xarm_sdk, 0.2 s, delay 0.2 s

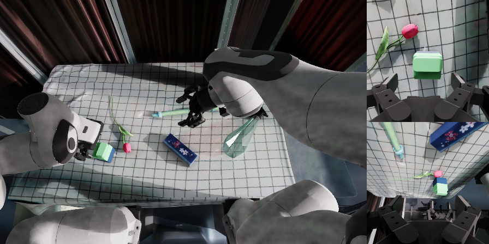R 364 -15 223, -2 76 -65, -100 -3 0, 85. L 289 317 140, 1 -2 -100, -97 26 -1, 85. Camera 37 -19 868, 41 -1 -91, -5 -100 -1
right.set_servo_cartesian([364.1, -15.1, 223.1, -180.0, 49.3, -88.2])
right.set_gripper_position(850)
left.set_servo_cartesian([288.7, 317.2, 139.7, -179.3, -0.8, -105.2])
left.set_gripper_position(850)

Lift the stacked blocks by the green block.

right.set_servo_cartesian([365.7, -13.4, 218.9, -180.3, 49.7, -88.0])
left.set_servo_cartesian([283.8, 320.4, 132.7, -179.9, -0.1, -106.0])
